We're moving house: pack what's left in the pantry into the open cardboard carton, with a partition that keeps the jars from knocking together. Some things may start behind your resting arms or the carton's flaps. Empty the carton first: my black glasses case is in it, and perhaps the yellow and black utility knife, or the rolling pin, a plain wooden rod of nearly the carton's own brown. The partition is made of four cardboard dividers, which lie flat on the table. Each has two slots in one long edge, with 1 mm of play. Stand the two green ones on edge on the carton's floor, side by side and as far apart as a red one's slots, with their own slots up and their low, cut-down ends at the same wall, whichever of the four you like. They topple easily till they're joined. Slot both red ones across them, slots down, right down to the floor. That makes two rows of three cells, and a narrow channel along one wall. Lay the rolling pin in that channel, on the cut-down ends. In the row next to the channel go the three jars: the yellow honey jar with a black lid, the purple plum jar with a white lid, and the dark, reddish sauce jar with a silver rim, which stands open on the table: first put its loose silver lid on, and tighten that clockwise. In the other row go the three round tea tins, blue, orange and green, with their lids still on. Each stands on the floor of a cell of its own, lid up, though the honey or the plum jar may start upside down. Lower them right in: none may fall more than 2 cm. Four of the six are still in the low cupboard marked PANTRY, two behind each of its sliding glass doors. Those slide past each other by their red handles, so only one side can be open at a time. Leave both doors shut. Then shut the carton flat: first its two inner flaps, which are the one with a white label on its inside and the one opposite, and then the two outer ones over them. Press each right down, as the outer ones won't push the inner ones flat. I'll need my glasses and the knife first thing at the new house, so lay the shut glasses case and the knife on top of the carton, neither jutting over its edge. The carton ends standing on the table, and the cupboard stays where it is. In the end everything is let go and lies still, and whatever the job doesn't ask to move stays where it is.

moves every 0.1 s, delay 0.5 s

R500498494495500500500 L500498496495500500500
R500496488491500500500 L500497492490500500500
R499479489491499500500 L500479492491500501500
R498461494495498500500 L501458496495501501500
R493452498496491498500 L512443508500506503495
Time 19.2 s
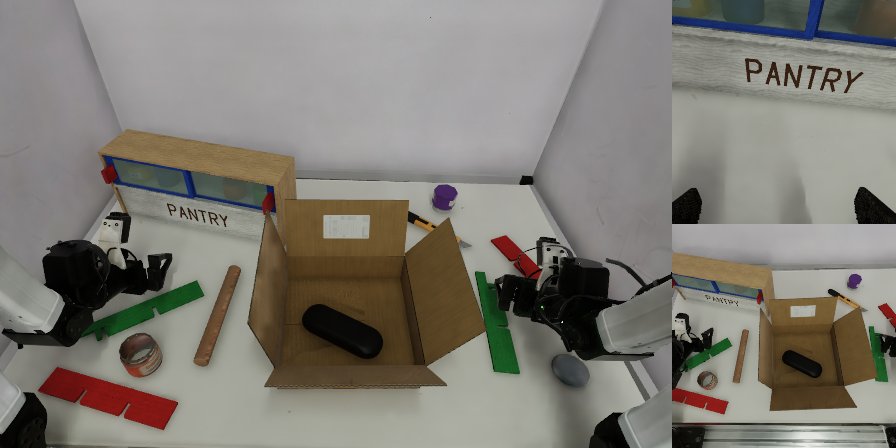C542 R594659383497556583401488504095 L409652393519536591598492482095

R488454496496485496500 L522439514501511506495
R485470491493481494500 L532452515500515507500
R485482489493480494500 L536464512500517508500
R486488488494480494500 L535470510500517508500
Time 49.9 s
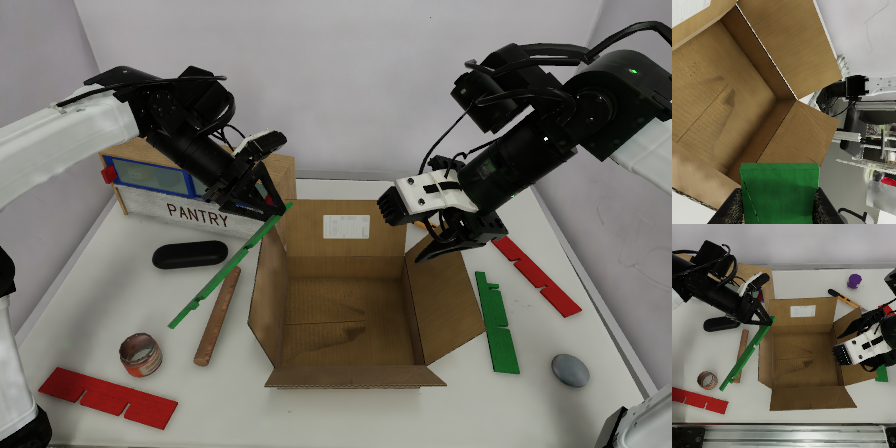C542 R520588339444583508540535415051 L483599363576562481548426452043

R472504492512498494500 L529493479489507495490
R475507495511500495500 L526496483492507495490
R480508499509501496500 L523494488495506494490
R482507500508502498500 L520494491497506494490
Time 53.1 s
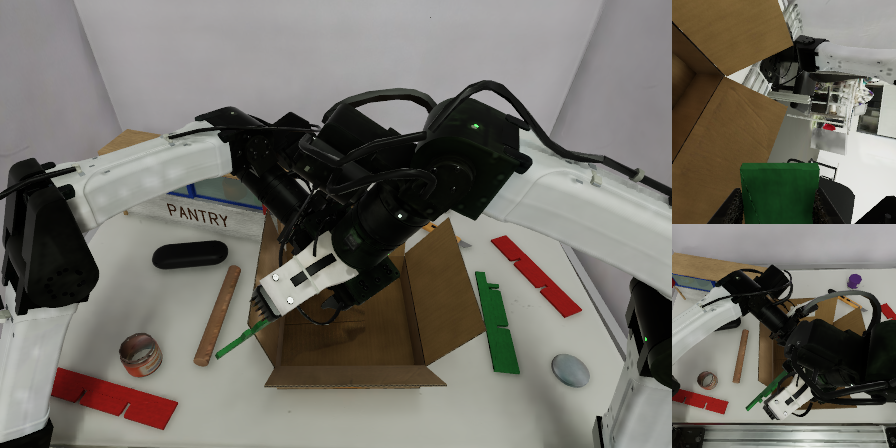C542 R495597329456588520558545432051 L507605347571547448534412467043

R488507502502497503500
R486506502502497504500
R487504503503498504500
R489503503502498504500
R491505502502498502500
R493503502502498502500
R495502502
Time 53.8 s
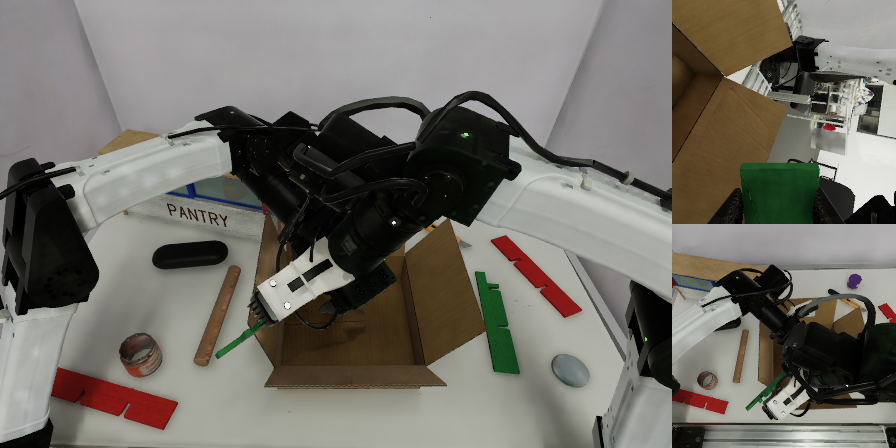C542 R493600329456588520559544432051 L507605347571547448534412467043

R496505502501498501500
R497506502501498500500
R497502502
R498500502
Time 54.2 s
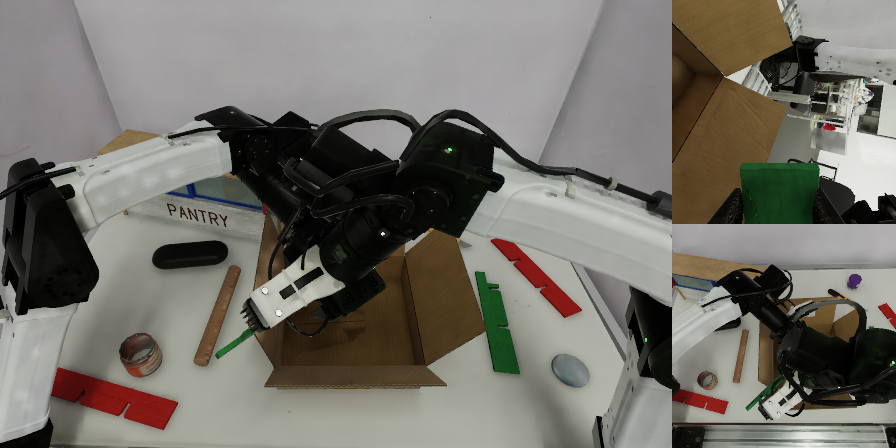C542 R491602330455587520558546433051 L507605347571547448534412467043

R498499502
R499498502
R499497502
R499497502
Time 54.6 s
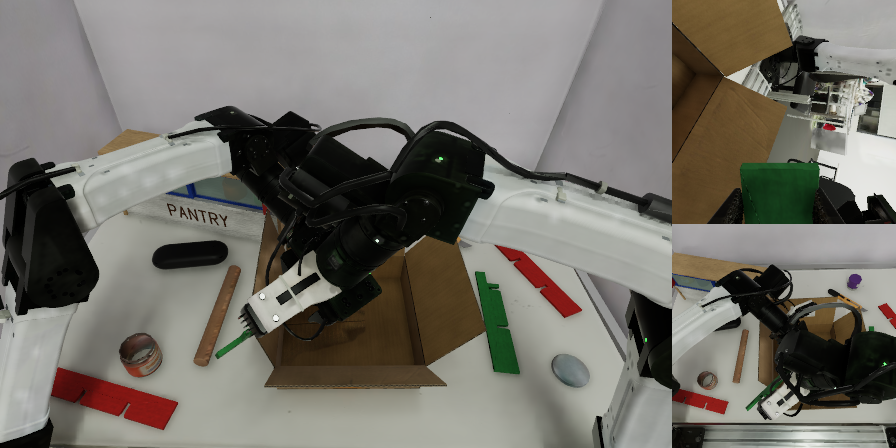C542 R490605330455587520558545433051 L507605347571547448534412467043

R499498501
R500498501
R500498501
hold
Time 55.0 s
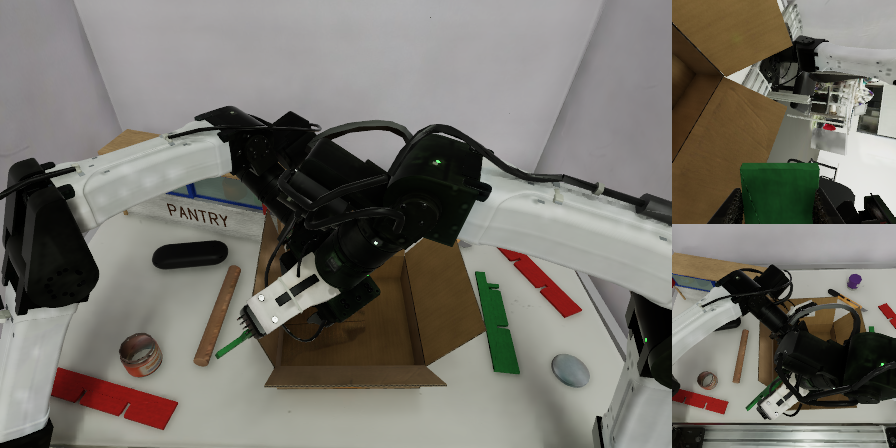C542 R490605330455587520558545433051 L507605347571547448534412467043

hold
hold
R501499500500501500460
R500499500500501500460
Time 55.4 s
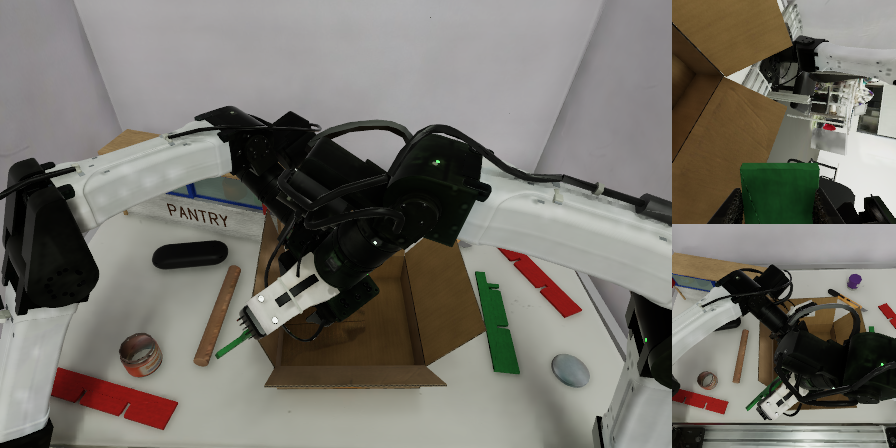C542 R490605330455587520560546434051 L507605347571547448534412467043

R500499500500501500464
R501499501500501500488
R501499500499501500495
hold
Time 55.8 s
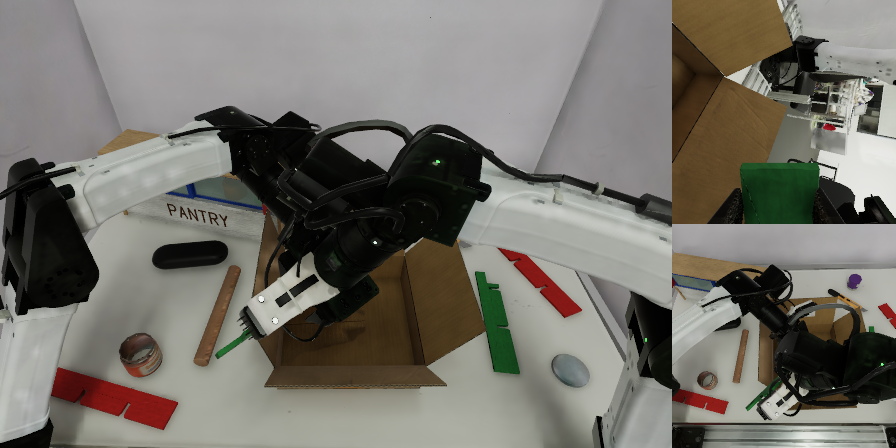C542 R490605330455587520560546435036 L507605347571547448534412467043

hold
hold
hold
hold
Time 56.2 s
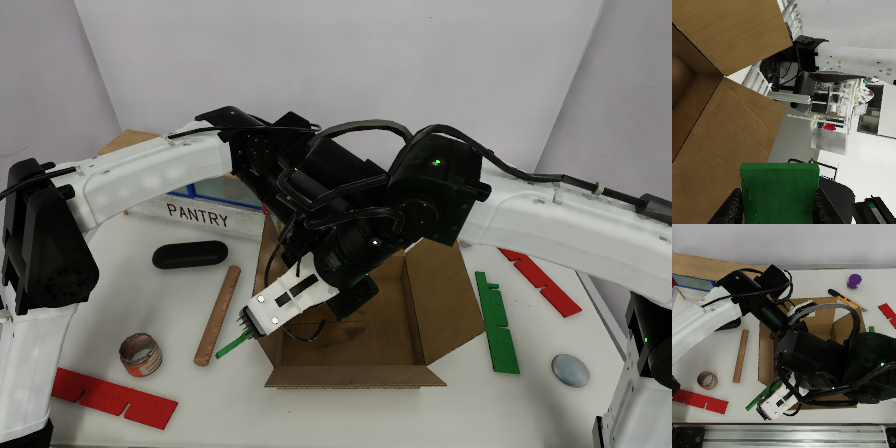C542 R490605330454587520560547435005 L507605347571547448534412467043

hold
L500500500500500499522
L500500500500500499522
L500500500500500499518
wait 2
L499501498
L489497499498501502500
L480494501497502503500
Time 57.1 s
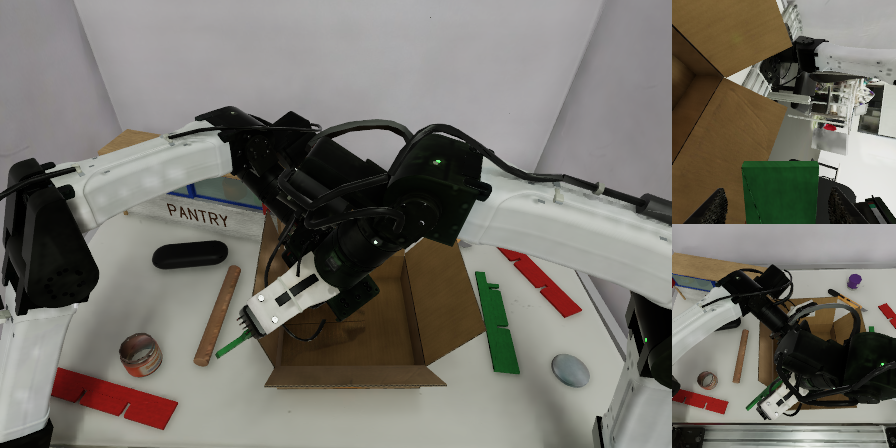C542 R490605330455587520559546434005 L508605347572547448534412467063

L473488506497502502500
L471483513
R501499504498506501495 L468484520501501497500
R503498509495513503495 L467487521503502496500
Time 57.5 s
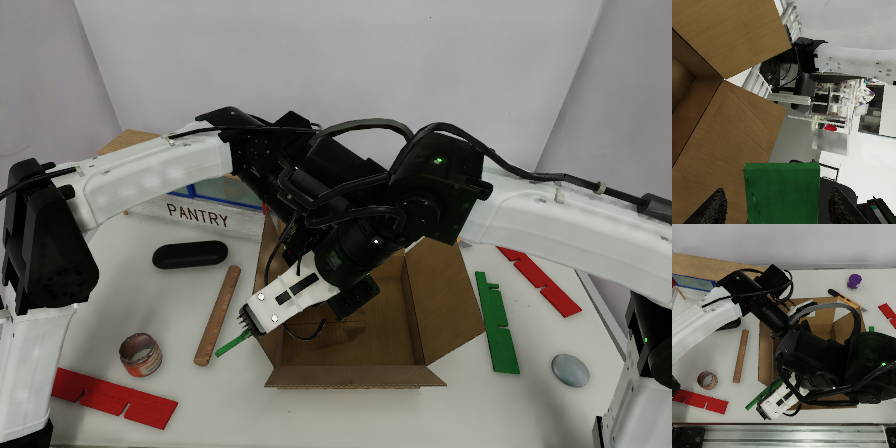C542 R490605330455587520559546433005 L508605347572547449534412466063

R505497513492519504495 L463487520507501494500
R507498517491522504495 L461484520510501491500
R507497516492520504495 L466485515510501491500
R507498516492520504495 L462480511513500490500
